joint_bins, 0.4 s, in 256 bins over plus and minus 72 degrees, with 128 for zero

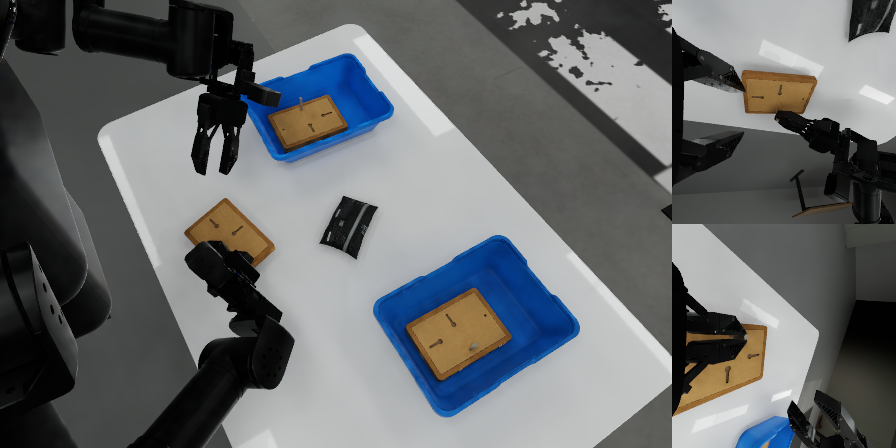R joints 8 -23 32 -89 23 -21 52, 194 70 50, -10 88 -46, 94 23 23, 6. L joints -27 49 -47 -105 -2 63 -96, 264 173 140, -54 -47 -70, -72 -17 67, 56. Camera 203 -455 934, 24 43 -87, 87 -50 -1

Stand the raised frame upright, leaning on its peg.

133 124 128 130 146 108 102 0 124 133 123 127 141 128 137 143
